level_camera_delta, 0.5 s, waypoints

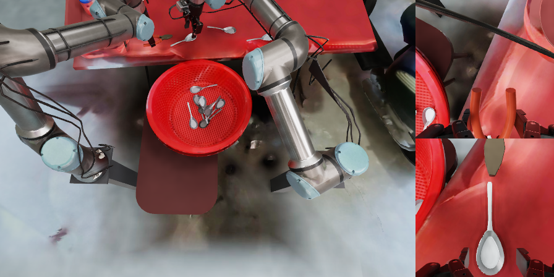R -100 931 854, -22 97 -13, -52 -1 85, 66. L -278 869 753, 6 100 3, -45 0 89, 60. Camera 977, -1 95 30, 100 1 0

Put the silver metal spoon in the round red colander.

R501531499500500500497 L503510502500500500459
